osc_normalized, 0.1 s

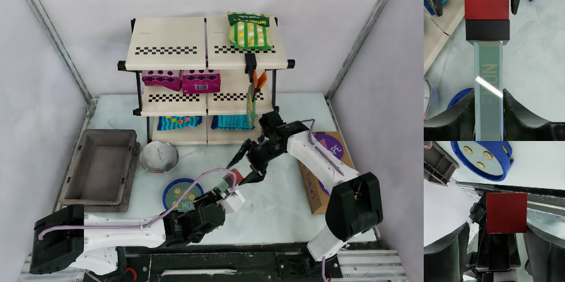R 255 -75 173, -4 64 -76, -58 -64 -51, 63. L 198 -3 132, 79 -45 -42, -61 -62 -49, 28. Camera -129 18 925, 56 -2 -83, -2 -100 1

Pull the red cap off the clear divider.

[-0.004, -0.003, -0.008, -0.006, 0.008, -0.003, 0.46, 0.002, 0.004, -0.003, 0.000, 0.000, 0.000, 1.00]
